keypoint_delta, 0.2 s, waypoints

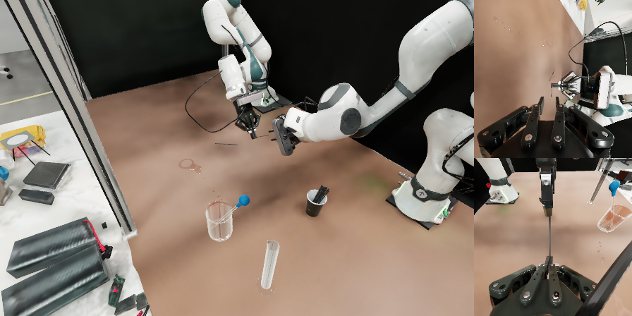R 72 623 879, 34 79 -51, -84 0 -55, 3. L 141 549 779, -45 59 67, -33 -81 49, 30. Camera 789, 0 65 76, 100 0 0

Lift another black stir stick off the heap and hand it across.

R502499499496499497504499502 L499503501500504498497497502
